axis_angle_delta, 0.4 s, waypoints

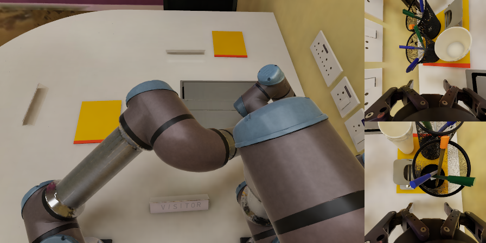R 206 -499 36, 4 -1 -100, -6 -100 1, 88. L 497 -501 73, -7 -64 -76, 6 76 -65, 87. Camera -10 5 857, 53 -3 -85, -2 -100 3

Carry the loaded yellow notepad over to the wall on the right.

done
